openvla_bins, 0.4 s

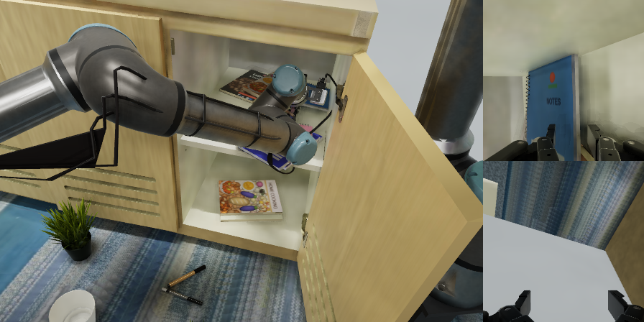R 753 -350 724, -9 39 92, -99 2 -10, 88. L 187 -197 1105, 24 -1 97, -26 96 7, 40. Camera 1006, 6 -77 -63

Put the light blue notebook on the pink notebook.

128 128 128 128 128 128 255 129 126 132 128 128 128 116
